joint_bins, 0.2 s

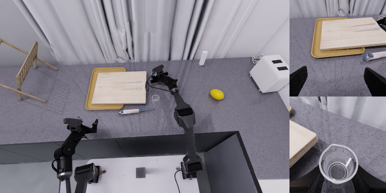R joints 9 139 -121 37 27 -47, 643 -132 28, 71 41 -57, 50 -86 2, 42. L joints 12 38 -36 -33 38 38, 240 273 163, 86 -14 -50, -17 -99 -1, 99. Camera -100 -40 950, 52 -1 -86, -4 -100 -1

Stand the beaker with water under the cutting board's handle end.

128 129 128 127 127 129 98 128 128 128 128 128 128 255
